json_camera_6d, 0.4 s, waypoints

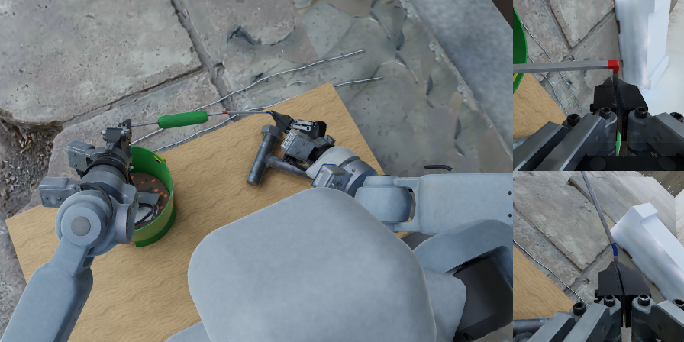R 35 -111 1235, -60 -57 56, 46 -82 -35, 2. L -231 -87 1151, 2 -54 84, 1 -84 -55, 3. Camera 1481, 0 -37 -93
{"right": {"position": [0.035, -0.111, 1.235], "rotation": [-0.657, -0.051, -0.752, 0.459, -0.818, -0.346], "gripper": 0.002}, "left": {"position": [-0.231, -0.087, 1.151], "rotation": [-1.000, -0.023, 0.008, 0.015, -0.838, -0.545], "gripper": 0.003}}

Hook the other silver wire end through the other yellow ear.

{"right": {"position": [0.030, -0.106, 1.237], "rotation": [-0.478, -0.276, -0.834, 0.690, -0.705, -0.163], "gripper": 0.000}, "left": {"position": [-0.230, -0.081, 1.154], "rotation": [-0.998, 0.043, 0.044, -0.060, -0.824, -0.563], "gripper": 0.000}}
